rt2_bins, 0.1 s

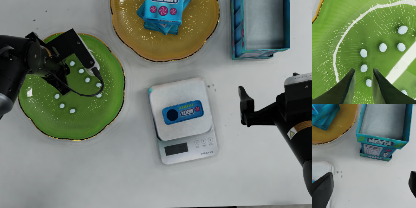R 317 -232 155, 61 13 -78, 20 -98 -1, 99. L 383 202 39, 0 -2 -100, -86 -51 1, 20. Camera 288 -29 805, 0 2 -100, -4 -100 -2

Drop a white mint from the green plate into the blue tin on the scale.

0 128 128 128 128 128 128 0 128 128 124 128 128 128 203
